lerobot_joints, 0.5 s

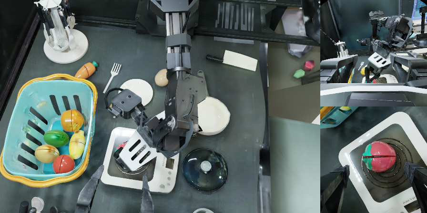R joints 9 45 -39 -29 95 134, 33 56 97, 50 -12 -86, -53 -83 -19, 70. L joints 15 -35 79 21 -48 -5, 19 161 235, -4 -100 4, -99 4 -12, 69. Camera -62 328 773, 5 -50 -86, -99 -11 1
{"right_j1.pos": 9.4, "right_j2.pos": 45.4, "right_j3.pos": -38.6, "right_j4.pos": -29.3, "right_j5.pos": 94.8, "right_j6.pos": 134.5, "right_grip.pos": 100, "left_j1.pos": 14.8, "left_j2.pos": -34.6, "left_j3.pos": 79.4, "left_j4.pos": 21.0, "left_j5.pos": -48.4, "left_j6.pos": -5.2, "left_grip.pos": 99}

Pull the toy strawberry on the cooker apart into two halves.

{"right_j1.pos": 8.8, "right_j2.pos": 47.5, "right_j3.pos": -37.0, "right_j4.pos": -29.2, "right_j5.pos": 92.5, "right_j6.pos": 135.0, "right_grip.pos": 100, "left_j1.pos": 14.8, "left_j2.pos": -34.6, "left_j3.pos": 79.4, "left_j4.pos": 21.0, "left_j5.pos": -48.4, "left_j6.pos": -5.2, "left_grip.pos": 99}
